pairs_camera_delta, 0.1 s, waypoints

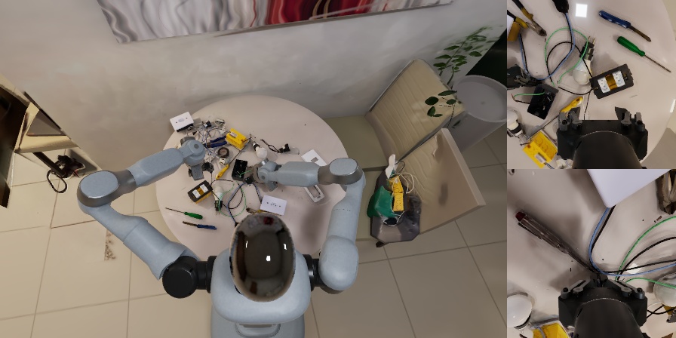R -39 60 1513, -38 17 91, -73 55 -41, 5. L -237 27 1350, 0 31 95, -96 26 -8, 70. Camera 1378, 0 -46 -89

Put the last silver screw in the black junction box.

R: position x=+8 y=-8 z=-28 rotation rx=-0.1 ry=-0.3 rz=+0.3 grip=-5 | L: position x=+0 y=+0 z=+0 rotation rx=+0.0 ry=+0.0 rz=-0.1 grip=+1
